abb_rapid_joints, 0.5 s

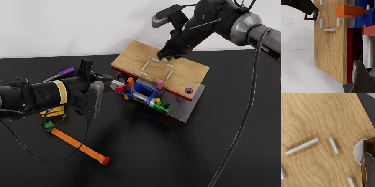R joints 23 127 -112 11 46 -16, 522 -57 110, 43 29 -86, 58 -82 1, 6. L joints -10 105 -49 67 -38 44, 414 118 111, 60 -65 -47, -41 25 -88, 23. Camera 14 19 567, 62 2 -78, -1 -100 -3
T_ROB_R: MoveAbsJ [23.3,127.2,-111.8,10.6,46.1,-16.0], vmax, fine, tool0;
T_ROB_R: g_MoveTo 6.2;
T_ROB_L: MoveAbsJ [-9.5,105.0,-49.0,66.9,-37.5,44.1], vmax, fine, tool0;
T_ROB_L: g_MoveTo 23.1;

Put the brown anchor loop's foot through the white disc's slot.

T_ROB_R: MoveAbsJ [18.0,131.3,-120.5,23.5,57.1,-44.4], vmax, fine, tool0;
T_ROB_R: g_MoveTo 0.0;
T_ROB_L: g_MoveTo 23.6;
